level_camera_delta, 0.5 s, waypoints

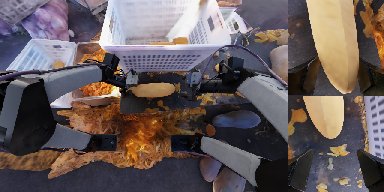R 206 451 201, -74 61 28, 12 -29 95, 87. L -40 498 204, 85 51 -13, -17 3 -99, 71. Camera 564, 0 95 32, 100 0 0

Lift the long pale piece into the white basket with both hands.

R455530505491480498501 L492510510505500505493
